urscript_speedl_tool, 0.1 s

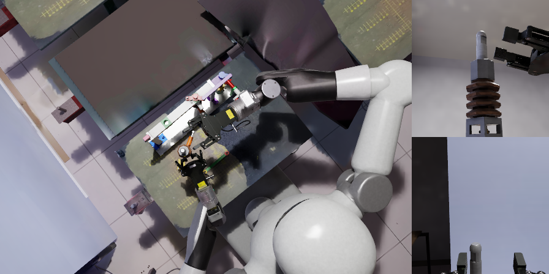R -33 925 75, -82 -24 -52, -53 0 85, 46. L -58 1090 34, -36 -50 79, 91 0 41, 14. Camera 1302, 0 100 8, 100 0 0

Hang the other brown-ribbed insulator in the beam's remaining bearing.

speedl(in_tool([0.160, 0.103, 0.021, 0.40, 0.00, 0.11]), a=5) # right
rq_move(84) # right
speedl(in_tool([0.000, 0.000, 0.000, 0.00, 0.00, 0.00]), a=5) # left
rq_move(255) # left
